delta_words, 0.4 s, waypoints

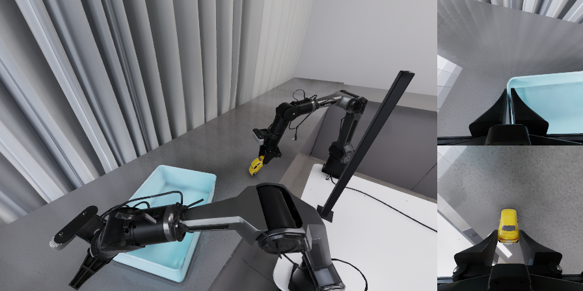R 199 451 575, -27 96 -7, -16 2 99, 42. L -289 444 200, -58 79 21, 31 -2 95, 5. Camera 533, 0 55 83, 100 0 0

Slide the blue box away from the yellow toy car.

R left 14 up 21 away 8 tipaway 1 tipleft 5 close 5 L left 15 up 6 near 8 tipaway 1 cw 4 tipleft 2 close 5
